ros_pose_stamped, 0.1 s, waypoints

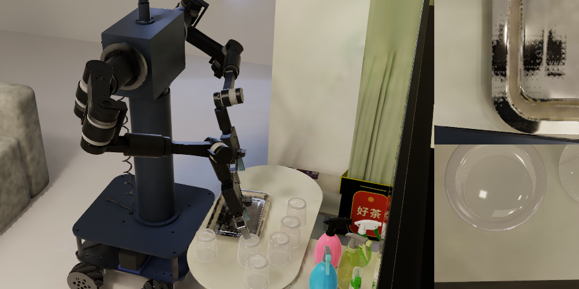R 527 -308 137, 33 11 -94, 31 -95 0, 84. L 388 67 79, 26 3 -96, 10 -99 0, 84. Base. Camera 932 -1839 1408, -27 82 -51, 95 32 0
right_pose: {position: {x: 0.5275, y: -0.3077, z: 0.1371}, orientation: {x: -0.973, y: -0.153, z: -0.173, w: 0.029}}
right_gripper: {position: 0.0844}
left_pose: {position: {x: 0.3879, y: 0.0670, z: 0.0795}, orientation: {x: -0.990, y: -0.051, z: -0.132, w: 0.006}}
left_gripper: {position: 0.0844}
base: {forward: 0.0000, left: 0.0000, turn_left: 0.000}

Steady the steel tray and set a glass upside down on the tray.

right_pose: {position: {x: 0.5294, y: -0.3115, z: 0.1311}, orientation: {x: -0.973, y: -0.153, z: -0.173, w: 0.028}}
left_pose: {position: {x: 0.3875, y: 0.0668, z: 0.0757}, orientation: {x: -0.990, y: -0.051, z: -0.132, w: 0.007}}
left_gripper: {position: 0.0456}
base: {forward: 0.0000, left: 0.0000, turn_left: 0.001}
